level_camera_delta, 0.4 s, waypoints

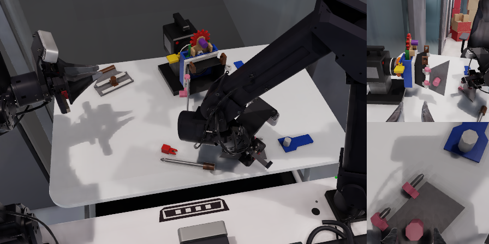R 142 668 498, 37 83 41, 67 6 -74, 28. L -182 480 543, 89 6 45, 46 -1 -89, 19. Camera 698, 0 76 65, 100 0 0

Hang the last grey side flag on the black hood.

R503512507500499500501 L500500500500500500500
